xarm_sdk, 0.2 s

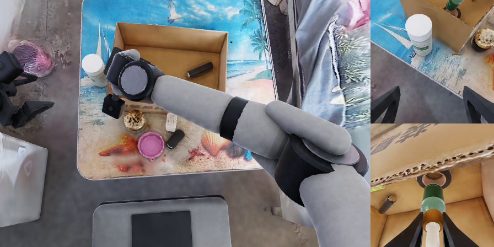R 510 20 104, 33 -19 -92, 50 86 0, 21. L 454 238 150, 37 -60 -71, -85 -52 0, 71. Camera 222 -35 737, 24 -7 -97, -7 -100 5
right.set_servo_cartesian([510.5, 20.4, 104.1, -180.0, 22.5, 149.8])
right.set_gripper_position(195)
left.set_servo_cartesian([454.1, 238.0, 150.4, -179.6, -45.1, -58.9])
left.set_gripper_position(674)

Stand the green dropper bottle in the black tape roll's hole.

right.set_servo_cartesian([513.4, 20.6, 96.3, -179.8, 21.5, 150.5])
right.set_gripper_position(85)
left.set_servo_cartesian([454.0, 238.0, 150.3, -179.6, -45.1, -59.0])
left.set_gripper_position(680)
